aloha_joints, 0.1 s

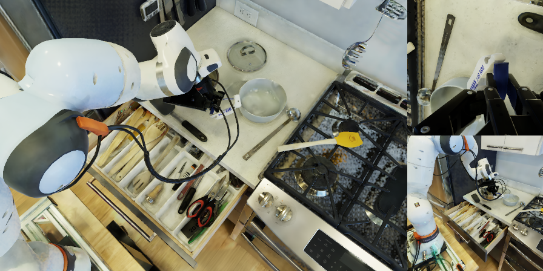R joints -5 22 11 -114 -41 141 21, 647 9 160, 23 -33 -92, -23 90 -38, 18. Camera 232 -321 979, 34 31 -89, 68 -74 0
[-0.083, 0.380, 0.191, -1.998, -0.722, 2.458, 0.362, 0.20]

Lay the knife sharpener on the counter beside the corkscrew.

[-0.043, 0.412, 0.120, -2.024, -0.814, 2.474, 0.586, 0.00]
